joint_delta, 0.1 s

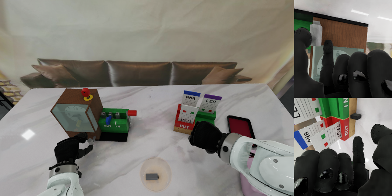R joints 4 -28 -49 -117 -61 24 6, 420 -214 139, 11 -18 -98, -85 -53 0, 21, tips -2 -143 182, 5 -169 176, -8 -135 90, 7 -131 85, 13 -128 73. L joints 85 -49 -37 -89 15 45 51, 466 239 62, 57 -45 -69, 73 66 18, 29, tips -27 139 182, -23 174 173, -19 137 89, -7 134 77, 6 123 69. Camera 169 -13 617, 71 0 -70, -1 -100 -1

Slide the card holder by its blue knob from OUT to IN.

R500500500500500500500503t501500500i500501500 L576553481432483502545504t501500500i500499500r500500500
